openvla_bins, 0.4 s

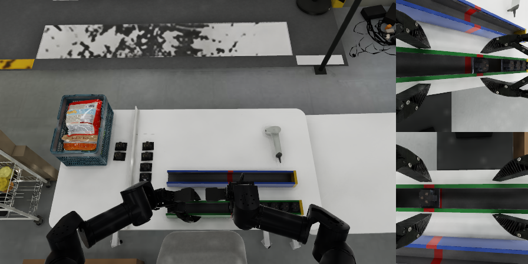R 150 313 1280, 1 45 89, -1 -89 45, 65. L 4 325 1300, 62 35 70, 1 89 -45, 71. Camera 1362, -1 -45 -90

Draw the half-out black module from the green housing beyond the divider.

172 127 128 128 130 128 255 165 122 114 128 129 128 196
